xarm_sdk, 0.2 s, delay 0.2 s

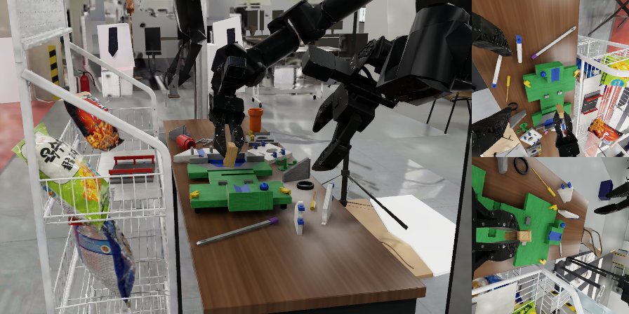R 471 -85 102, 11 80 -59, 98 0 19, 16. L 357 153 162, 31 -56 -77, -28 -82 49, 92. Camera 698 1046 438, -20 -94 -29, -98 21 0
right.set_servo_cartesian([471.2, -84.5, 101.7, 162.5, -51.7, 103.7])
right.set_gripper_position(144)
left.set_servo_cartesian([356.7, 152.6, 162.3, 147.3, -24.3, -4.1])
left.set_gripper_position(850)

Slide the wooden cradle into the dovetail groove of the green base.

right.set_servo_cartesian([454.9, -84.2, 104.6, 152.3, -37.2, 116.7])
right.set_gripper_position(0)
left.set_servo_cartesian([356.8, 152.5, 162.4, 147.3, -24.3, -4.1])
